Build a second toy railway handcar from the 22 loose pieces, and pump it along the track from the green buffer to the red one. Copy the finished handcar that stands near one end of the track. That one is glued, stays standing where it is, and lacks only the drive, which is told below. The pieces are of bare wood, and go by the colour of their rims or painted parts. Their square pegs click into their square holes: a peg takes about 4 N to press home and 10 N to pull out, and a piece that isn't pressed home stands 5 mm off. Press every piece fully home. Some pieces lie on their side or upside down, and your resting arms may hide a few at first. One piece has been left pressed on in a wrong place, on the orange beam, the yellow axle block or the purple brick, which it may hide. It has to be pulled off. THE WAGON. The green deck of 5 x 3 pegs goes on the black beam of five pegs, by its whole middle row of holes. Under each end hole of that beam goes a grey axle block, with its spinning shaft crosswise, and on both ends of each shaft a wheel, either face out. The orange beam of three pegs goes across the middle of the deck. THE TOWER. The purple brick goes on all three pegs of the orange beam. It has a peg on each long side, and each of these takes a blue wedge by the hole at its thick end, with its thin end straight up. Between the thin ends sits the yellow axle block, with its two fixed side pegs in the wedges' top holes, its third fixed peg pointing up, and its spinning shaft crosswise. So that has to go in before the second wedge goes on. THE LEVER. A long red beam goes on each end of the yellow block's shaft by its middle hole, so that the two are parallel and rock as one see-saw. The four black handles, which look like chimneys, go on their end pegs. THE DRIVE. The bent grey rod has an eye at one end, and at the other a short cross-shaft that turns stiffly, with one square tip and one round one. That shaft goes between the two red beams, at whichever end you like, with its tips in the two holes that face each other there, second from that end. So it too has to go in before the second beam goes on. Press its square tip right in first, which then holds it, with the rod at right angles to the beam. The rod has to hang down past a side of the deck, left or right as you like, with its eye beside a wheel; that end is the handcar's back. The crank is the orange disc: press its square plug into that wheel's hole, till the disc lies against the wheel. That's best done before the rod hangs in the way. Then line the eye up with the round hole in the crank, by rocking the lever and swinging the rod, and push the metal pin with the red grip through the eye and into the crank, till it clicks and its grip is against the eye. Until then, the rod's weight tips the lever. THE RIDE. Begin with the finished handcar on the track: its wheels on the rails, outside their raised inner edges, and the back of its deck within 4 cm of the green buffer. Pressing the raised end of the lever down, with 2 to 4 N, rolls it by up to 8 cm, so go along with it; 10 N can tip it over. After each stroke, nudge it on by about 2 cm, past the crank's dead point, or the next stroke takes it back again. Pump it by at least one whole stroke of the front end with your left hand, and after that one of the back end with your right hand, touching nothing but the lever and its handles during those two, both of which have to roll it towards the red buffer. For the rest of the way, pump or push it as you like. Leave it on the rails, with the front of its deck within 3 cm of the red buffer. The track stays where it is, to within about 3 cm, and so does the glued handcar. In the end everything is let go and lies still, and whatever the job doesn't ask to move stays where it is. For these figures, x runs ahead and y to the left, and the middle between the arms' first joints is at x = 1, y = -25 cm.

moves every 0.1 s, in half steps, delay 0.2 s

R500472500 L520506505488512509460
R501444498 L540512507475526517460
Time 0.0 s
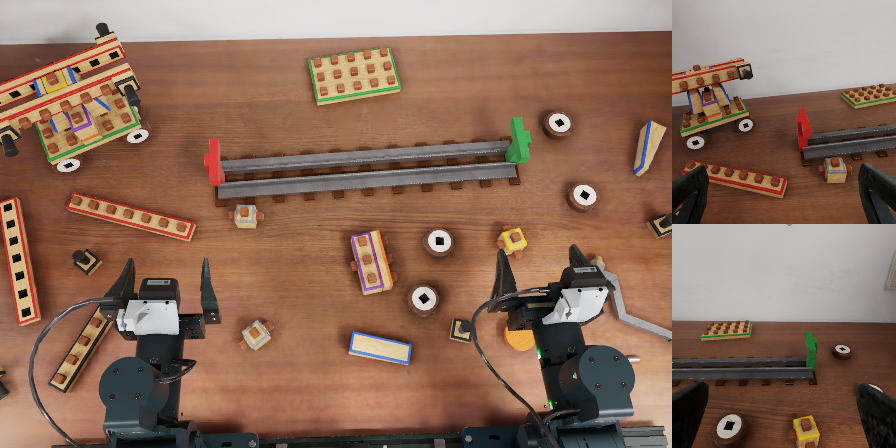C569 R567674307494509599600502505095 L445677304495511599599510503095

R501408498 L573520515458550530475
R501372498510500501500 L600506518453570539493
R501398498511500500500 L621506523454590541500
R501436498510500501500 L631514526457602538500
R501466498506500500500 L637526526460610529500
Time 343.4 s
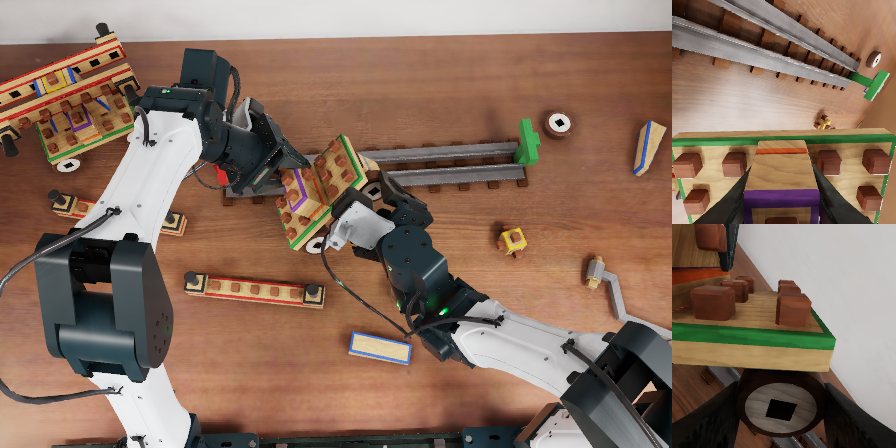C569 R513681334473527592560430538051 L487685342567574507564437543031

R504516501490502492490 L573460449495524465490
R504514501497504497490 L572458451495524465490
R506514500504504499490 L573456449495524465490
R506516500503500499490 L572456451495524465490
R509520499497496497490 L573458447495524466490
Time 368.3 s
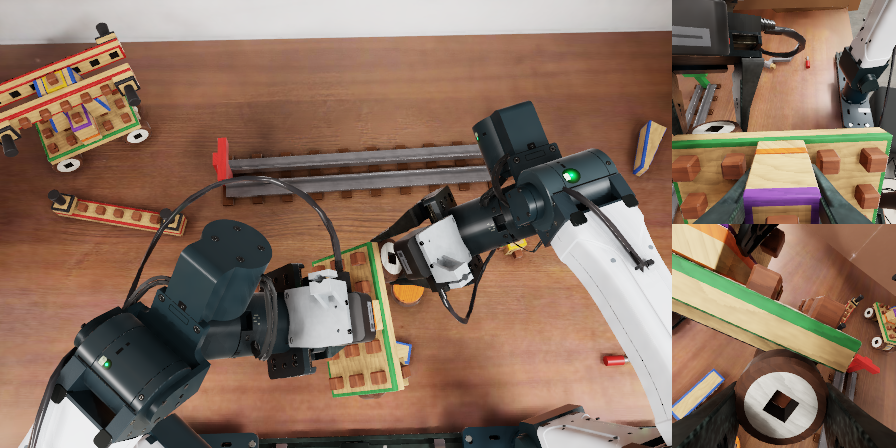C569 R515655298418556487459459582051 L508644278580559515512509401031

R504550489485494488490 L532434445512538470490
R503546492487496489490 L530432449512538470490
R504546495489498490490 L532432450514538471490
R504544495489498490490 L532432450514538471490
R504546495487498489490 L532432450514538471490
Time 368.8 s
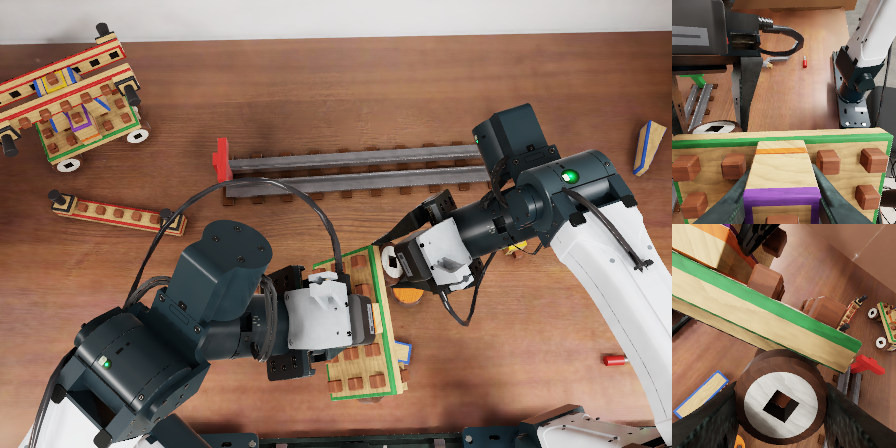C569 R515655297418556484458461582051 L507644278579559514512508401031

R504546495487498489490 L532432450514538471490
R504544495489498490490 L532432450514538471490
R504544495489498490490 L532432450514538471490
R504544495489498490490 L532432450514538471490
R502534494489498494490 L521458463507526481490
R500524494490498499490 L511484474499512491490
R500516494489498500490 L503504484492502499490
R500508494490498505490 L493522491487494508490
R500508494492498506490 L494520492489494507490
R500506494494498504490 L496518492489496507490
R500506494494498504490 L496518492489496507490
R500506494494500504490 L496516492490496505490
R502506494494500504490 L496518492492496506490
R502506494494498504490 L496518492490496505490
R500506494495498502490 L496518492490496505490
R500506494495498502490 L496516494492496506490
R499504496 L497514497494496504490
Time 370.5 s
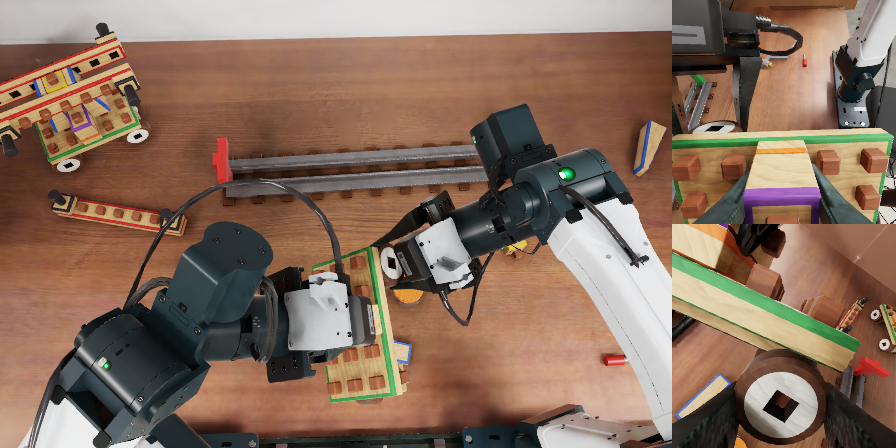C569 R515656296418555482457463582051 L507644277579560514513507401031

L496512499494498504490
L497512501
L497510501
L497510501
L497510501
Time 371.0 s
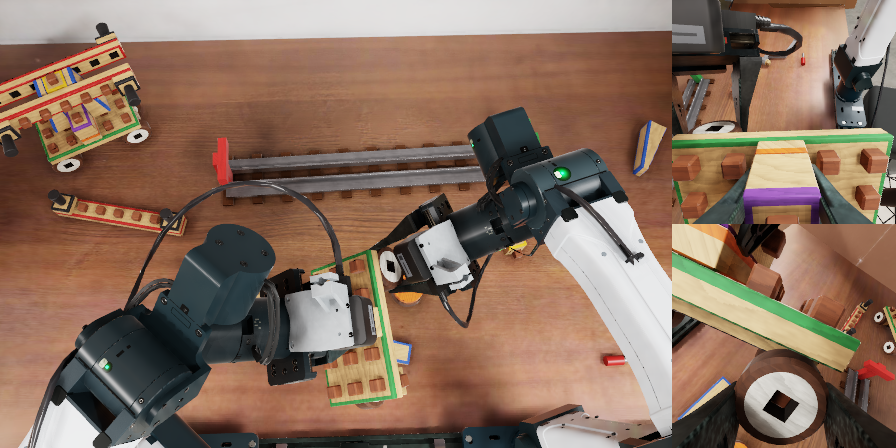C569 R515656296418554481457464583051 L507645277579560514513505401031

R502498501500502500538 L497508501
R502498501500502500538 L497508501
R502500501500502500529 L499508502
L502496518511496500490
L502496518511496500490
L501496515511496500490
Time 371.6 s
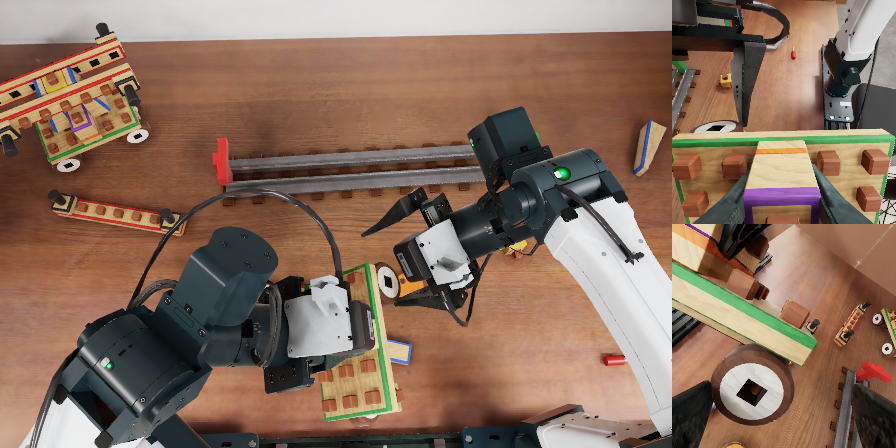C569 R514656296417553481457463583087 L507647274578562509512499401031

L499496515508496501490
L469508510492490506490
R501502496 L442522509475484510490
R501502496 L425528514469474510490
R501502496 L435516524475468504490
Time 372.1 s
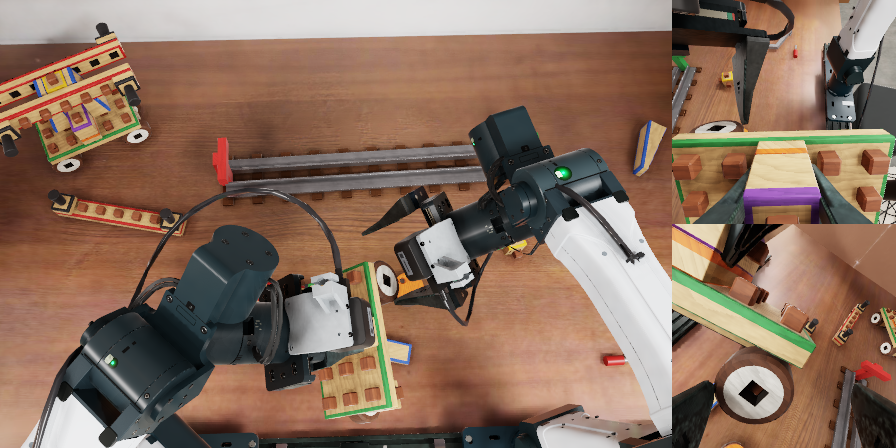C569 R514656296417553481458463583087 L503651275574567507517492402031

R501502496 L477496547508472501490
L516486565535478502490
L518488553533484503490
L498502525512484508490
R521490505 L485508512502486507490
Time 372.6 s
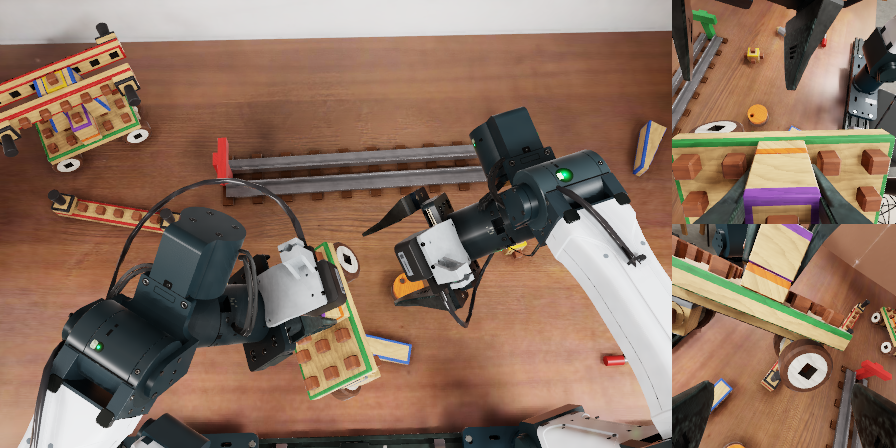C569 R515656296417553482458464583087 L500651284572566521531496405031

R543476511 L488500509503490503490
R557440518521498495500 L489500507503492503490
R559410525543496492500 L490498505504494501490
R545466516542490470500 L492496504504496501490
R534534506532486450500 L495496502
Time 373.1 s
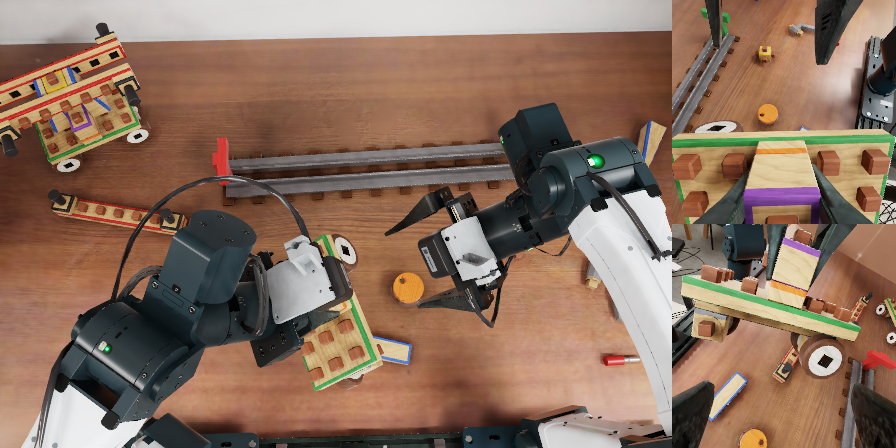C569 R523648295419556484459466585087 L499652285569568525536497407031

R537602490501490430500 L497498503
R545638482479498421500
R558662480468516410500
R564668486467528402500
R552666514480544400500
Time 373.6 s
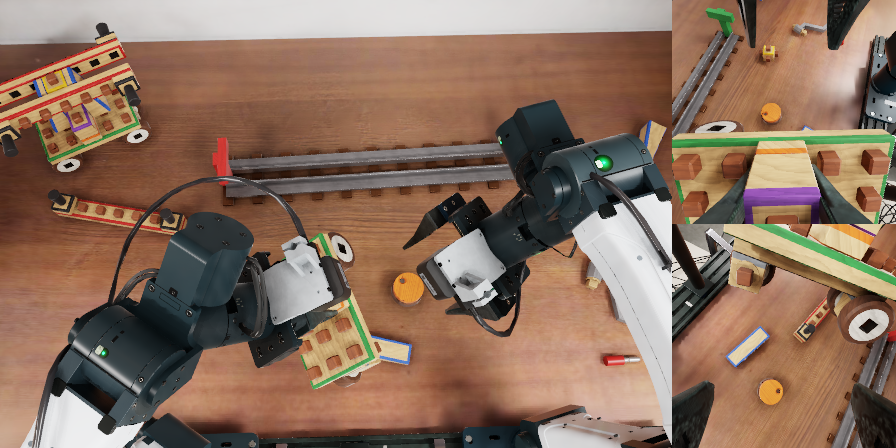C569 R530663292446582481444482581087 L499652285569568526537498407031

R539662541498556402500
R512646562515562421500
R495628568524562438500
R488608557523552457500
R489596543519542471500
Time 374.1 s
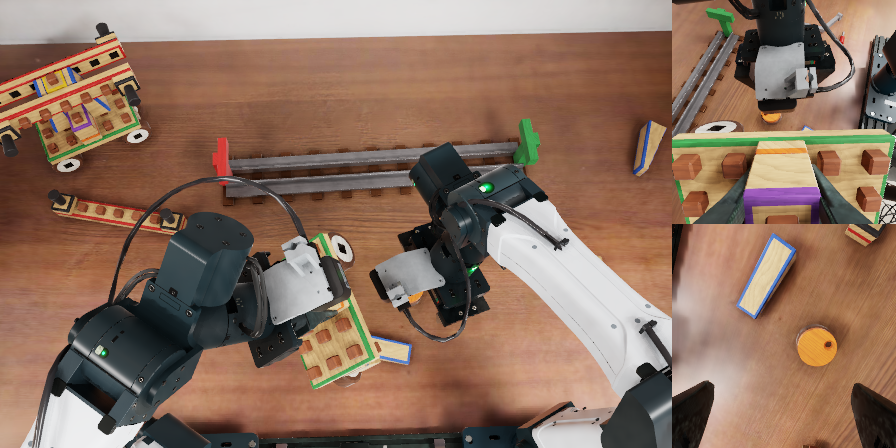C569 R530693300487599493467502594087 L499652285569568526537498407031

R502582520508528477500
R509570505501516484500
R510548497498508487500
R506528496497502490500
R503518497496498492500
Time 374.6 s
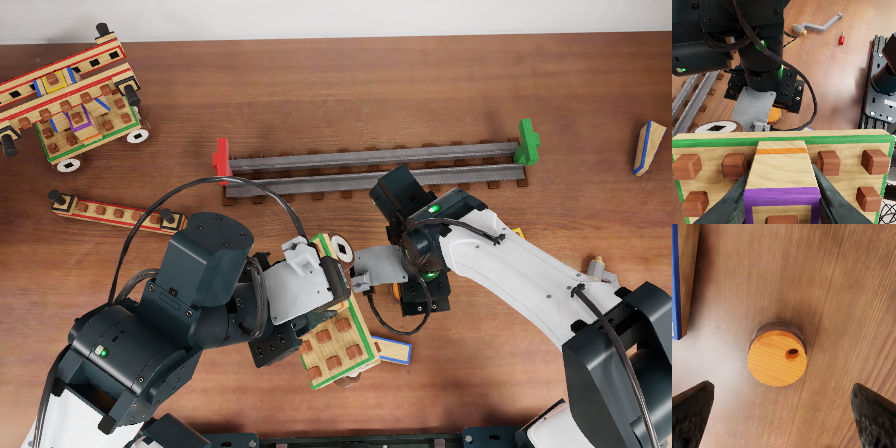C569 R529707306497600503485496599087 L499652285568568526537498407031

R501516498498498493500
R501516498498498493500
R501516498498496493500
R501512498498496495500
R500506500
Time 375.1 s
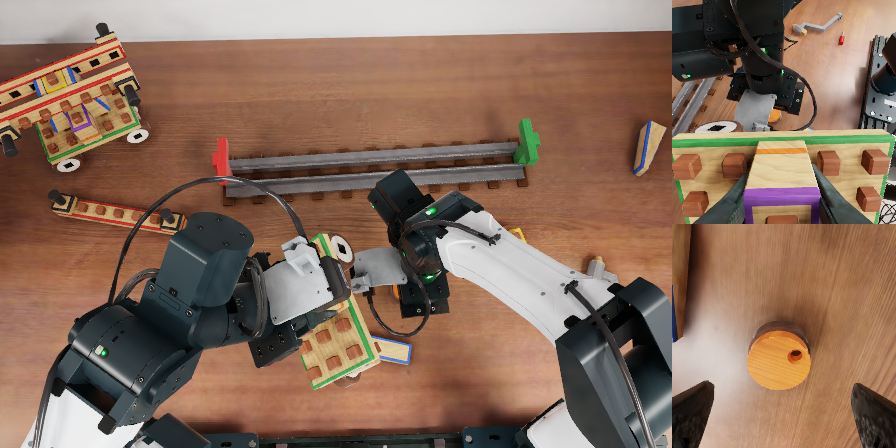C569 R529708305499600503485497599087 L499652285568568526537498407031

hold
hold
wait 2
R497514501
R496528501
R499528496
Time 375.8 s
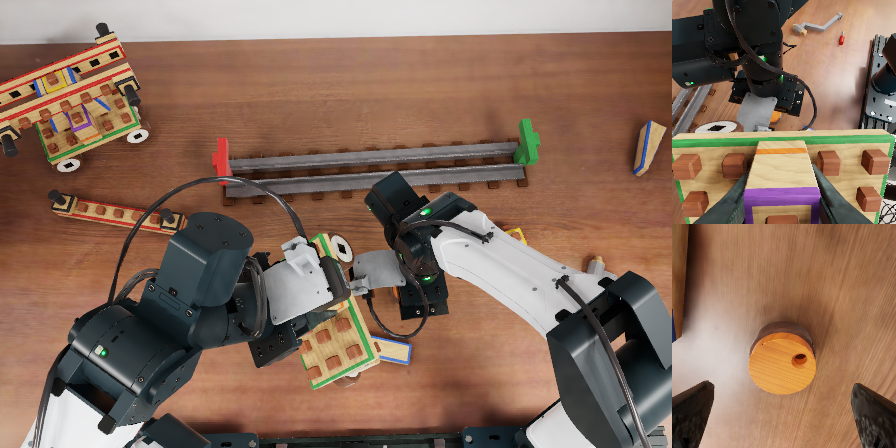C569 R529710306500600503485497599087 L499652285569568526537498407031

R506530487
R505528491
R505528493
R507522492
R507520492
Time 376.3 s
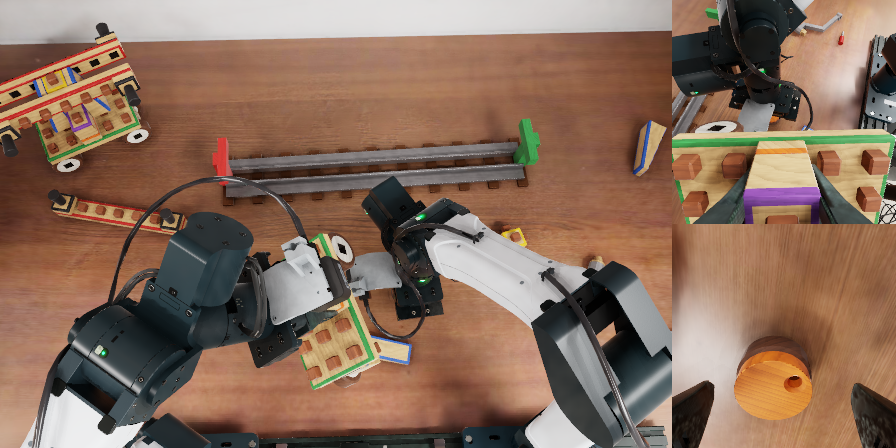C569 R528715306499600503484496599087 L499652285569568526536498407031

R505518493
R505520493
R506520494
R506518494
R507512492
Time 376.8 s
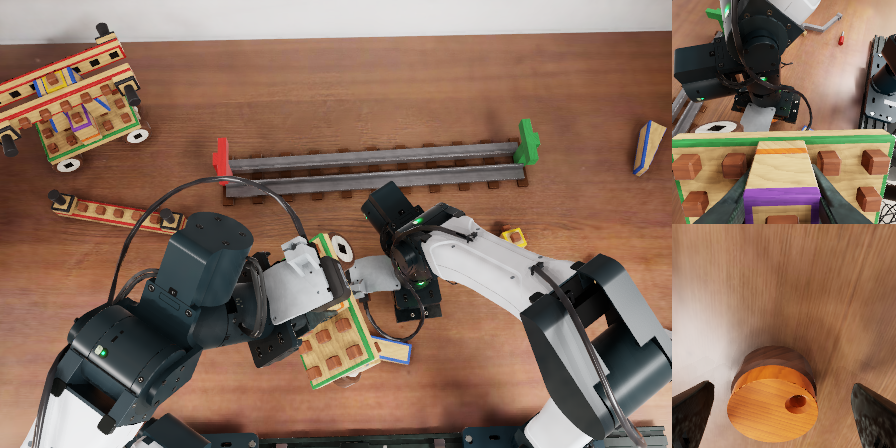C569 R528718306499600503484497599087 L499652285569568526536498407031

R506508494
R506506494
R505506493
R506506494
R506504494
R504504495
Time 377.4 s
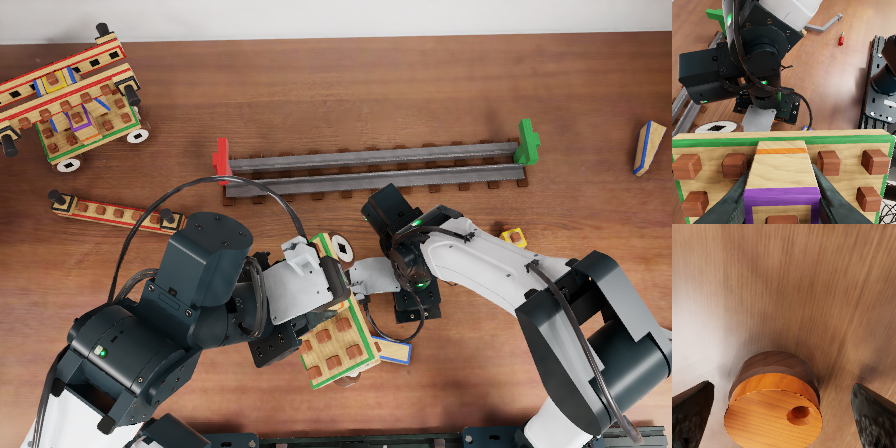C569 R528719306500600503484497599087 L499652285569568526536498407031

hold
hold
hold
hold
R500500500500500500460
R500500500500500500460
